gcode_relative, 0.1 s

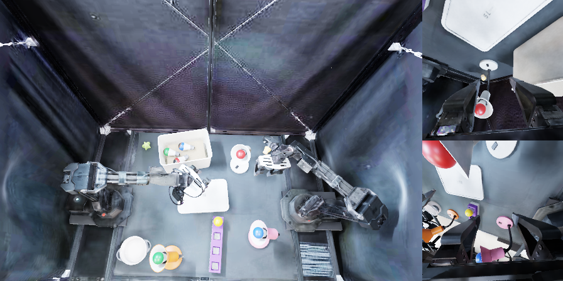R 117 -237 224, -16 35 -92, 11 -93 -36, 61. L 113 16 168, 30 -49 -82, 70 70 -16, 56. Camera -219 6 1230, 44 -1 -90, 2 -100 3

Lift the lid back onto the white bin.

T1 G91 G1 X-8.4 Y6.4 Z-5.6 A0.6 B-1.3 C2.3 S62.2
T2 G91 G1 X-2.3 Y6.7 Z-4.4 A-0.3 B1.9 C1.8 S56.4
